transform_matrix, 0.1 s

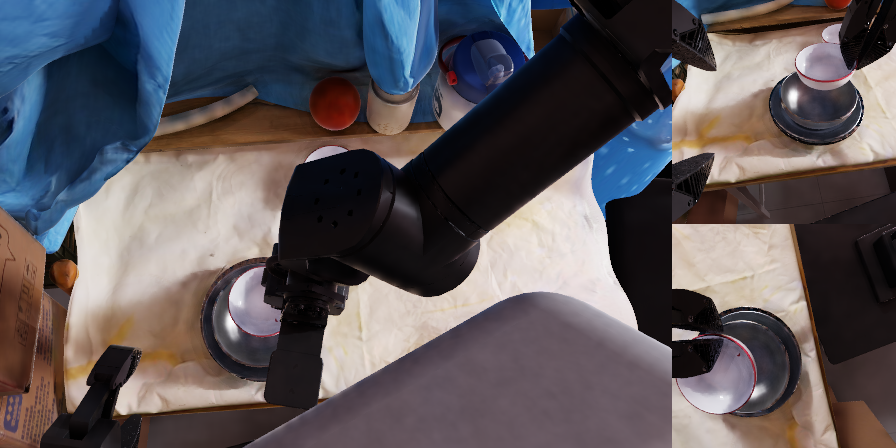R 299 35 118, 2 13 -99, 39 91 13, 4. L 255 228 147, 54 -22 -81, -75 30 -59, 80. Camera 150 26 889, 29 -8 -95, -25 -97 0
right matrix: -0.920 0.391 0.023 0.299 0.391 0.912 0.128 0.035 0.029 0.127 -0.991 0.118; gripper: 0.004
left matrix: -0.374 -0.753 0.541 0.255 -0.927 0.301 -0.223 0.228 0.005 -0.585 -0.811 0.147; gripper: 0.080

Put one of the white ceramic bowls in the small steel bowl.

right matrix: -0.923 0.385 0.014 0.296 0.383 0.915 0.129 0.040 0.037 0.124 -0.992 0.116; gripper: 0.000
left matrix: -0.375 -0.753 0.541 0.255 -0.927 0.302 -0.223 0.228 0.004 -0.585 -0.811 0.147
